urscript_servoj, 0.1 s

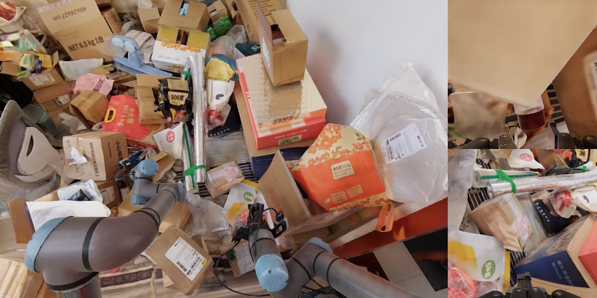R joints 113 -96 149 -191 -114 131, 392 -112 285, 78 -12 -61, 52 -42 74, 0. L joints 77 -46 96 -148 -48 -12, 731 448 86, 27 62 -74, -13 79 61, 38. Camera 138 41 1095, 56 -11 -82, -23 -97 -2
servoj([1.9763, -1.6726, 2.6028, -3.3367, -1.9984, 2.2871]) # right
rq_move(254) # right
servoj([1.3355, -0.7965, 1.6697, -2.5871, -0.8439, -0.2078]) # left
rq_move(144) # left

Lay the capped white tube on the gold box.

rq_move(255) # right
servoj([1.3390, -0.7892, 1.6633, -2.5903, -0.8445, -0.2036]) # left
